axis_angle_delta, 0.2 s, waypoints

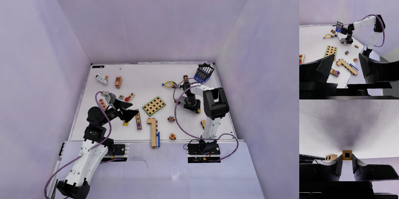R 274 -315 17, -16 -28 -95, 88 -47 -1, 31. L 171 131 278, 55 -84 3, -76 -48 43, 82. Camera -178 27 953, 51 1 -86, 0 -100 -2

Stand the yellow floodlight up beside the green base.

right position: 0.1 0.0 1.3; gripper: 0.0
left position: 0.0 0.0 0.0
